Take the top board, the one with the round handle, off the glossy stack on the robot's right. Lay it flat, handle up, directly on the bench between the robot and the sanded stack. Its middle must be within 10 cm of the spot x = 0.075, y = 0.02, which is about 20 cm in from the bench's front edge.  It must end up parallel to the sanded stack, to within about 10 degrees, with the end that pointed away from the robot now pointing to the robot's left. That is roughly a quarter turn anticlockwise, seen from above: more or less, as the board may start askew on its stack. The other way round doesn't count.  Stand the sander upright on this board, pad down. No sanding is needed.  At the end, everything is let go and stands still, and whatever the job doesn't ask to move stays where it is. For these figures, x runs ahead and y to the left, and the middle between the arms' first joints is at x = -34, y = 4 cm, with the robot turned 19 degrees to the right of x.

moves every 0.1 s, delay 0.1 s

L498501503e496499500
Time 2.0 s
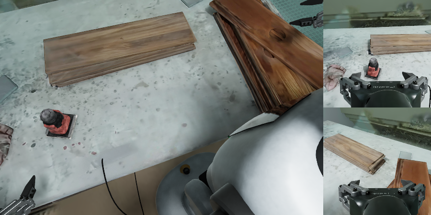C567 R605626386432559543556504583102e681587268 L415623261485557581598498520102e494592145

L494505510500501499500e485496501
L489512519499503499500e470491503
L483519528498503498500e457487506
L481525535497504497500e447484511
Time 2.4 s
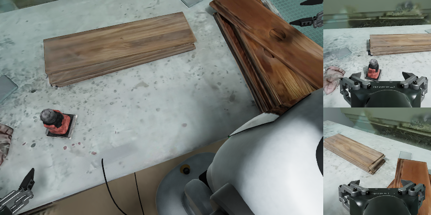C567 R605626386432559543556504583102e681587268 L412626267487557581598497517102e487590146

L480533540496504497500e441482518
L480540543495503498500e439481524
L482547543493503498500e438480531
L485551541491503498500e440480538
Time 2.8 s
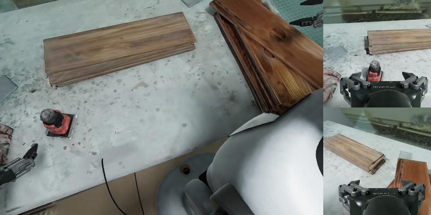C567 R605626386432559543556504583102e681587268 L403642288494563577599495511102e460582157

L486552538491502500500e445482542
L488551533491501501500e453484543
L491548526491501501500e460487542
L492540520492501502500e469490537
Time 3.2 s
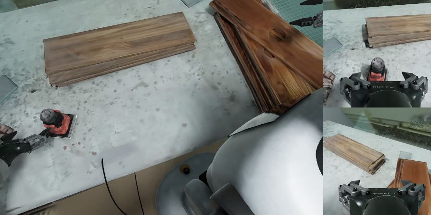C567 R605626386432559543556504583102e681587268 L399661304495572569600498509102e440575173

L493530513493501502500e479493529
L496518506496501502500e488497517
L496506502e496500506
L498502500
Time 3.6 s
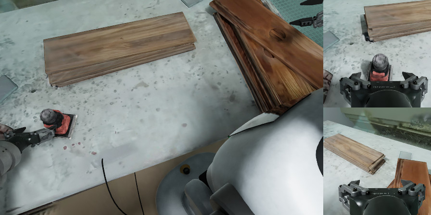C567 R605626386432559543556504583102e681587268 L397670307494576565600501508102e433573182

hold
hold
hold
L499505504
L499509508
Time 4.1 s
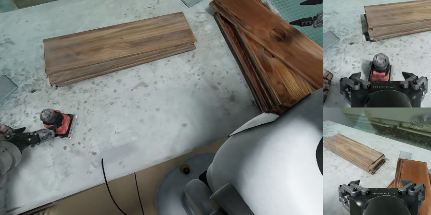C567 R605626386432559543556504583102e681587268 L397670308494576565600501508102e432573183

L500512508
L499513507
L499513508
L499513508
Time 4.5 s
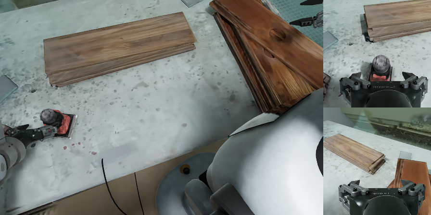C567 R605626386432559543556504583102e681587268 L397675312494576565600501508102e429572188

L499509504
L499509504
L499510507
L500512508
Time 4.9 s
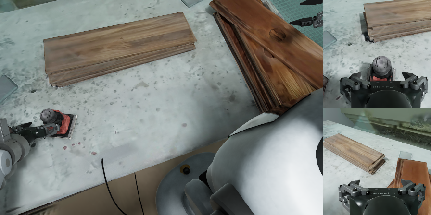C567 R605626386432559543556504583102e681587268 L397678315494576565600501508102e427572193

L498513507
L498513507e493494519
L499512507e493493518
L498508504
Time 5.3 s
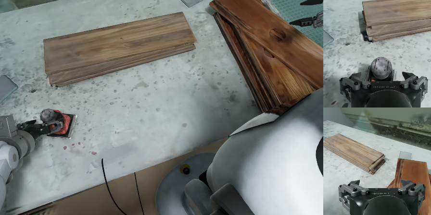C567 R605626386432559543556504583102e681587268 L397683319494576565600501508102e424571200

L498507504500499500484
L499508504500499500484
L500509504499500499488
L499508504
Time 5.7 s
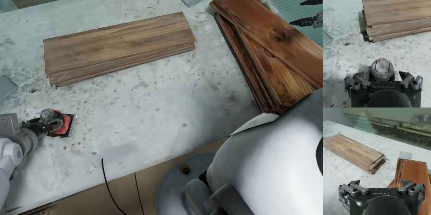C567 R605626386432559543556504583102e681587268 L396686321494576565600501508086e423571204

L499505502
L500502500500500500460
L500501499500500500460e499495503
L500501499500500500460e499495503
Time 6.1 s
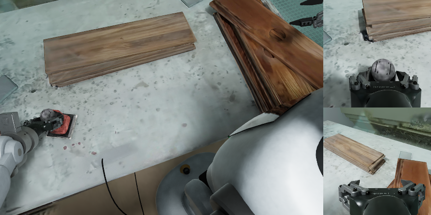C567 R605626386432559543556504583102e681587268 L396686322494576565600500508063e422571206

L500501499500500500460
L500501499500500500460
L500501499500500500460
L500495499
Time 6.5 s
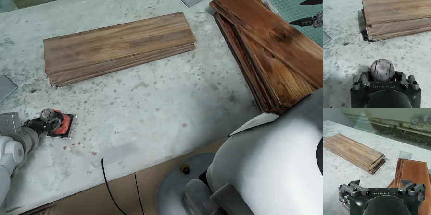C567 R605626386432559543556504583102e681587268 L396686322494576565600500508063e422570206

L500489499
L500484501
L500479506
L499477510
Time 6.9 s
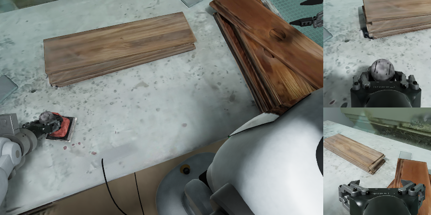C567 R605626386432559543556504583102e681587268 L396685319495578562600500509063e423569204

L499482510
L499486510
L499488510
L498488510
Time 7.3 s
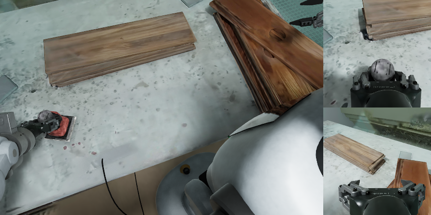C567 R605626386432559543556504583102e681587268 L396683319495578563600500508063e423569202

L498488510
L499491508
L500496504
L500498502
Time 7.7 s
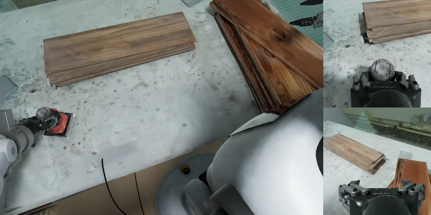C567 R605626386432559543556504583102e681587268 L396681321494576564600500508063e423569202

L500498502
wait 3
L492497496e501500497
L475492485e503499490
L454487469e506499483
L443487456499498502490e508500479
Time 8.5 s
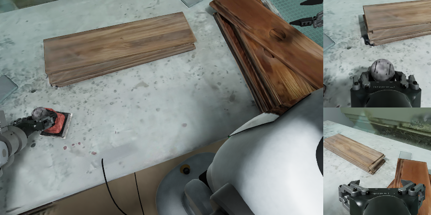C567 R605626386432559543556504583102e681587268 L389676317496575566600500506063e425569199

L451492453498497501490e508502480
L469496466e506502487
L487499485e502501495
L498502496
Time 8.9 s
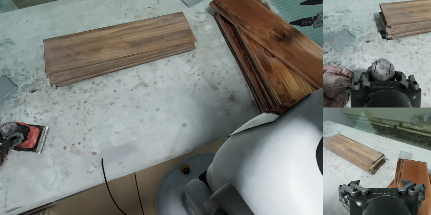C567 R605626386432559543556504583102e681587268 L375673304494576565600501509063e427569193

L500502498
L500502498
L500502498
L500502498
L500502498
L499502498
L499502499
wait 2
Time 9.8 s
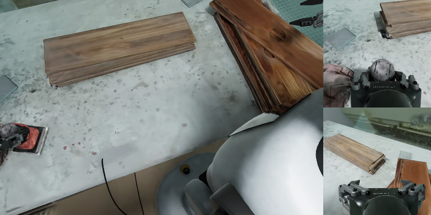C567 R605626386432559543556504583102e680587266 L375673304494576564600501509063e427569193

hold
R517508503498504501500e498500493
R561529506495516504500e492499474
R616559498490530506500e483497452
R655584471487539506500e475494440
R601556472491525503500e483496462
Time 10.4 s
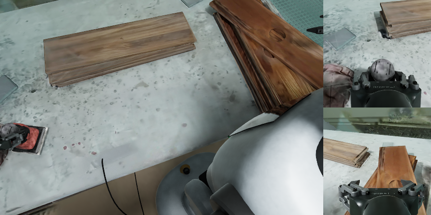C567 R636642385442559556576515564102e676587256 L375673304494576564600501509063e427569193

R597556451491525502500e481495465
R601559432492527502500e477494462
R577547444492520501500e483494472
R536523467496510500500e491497487
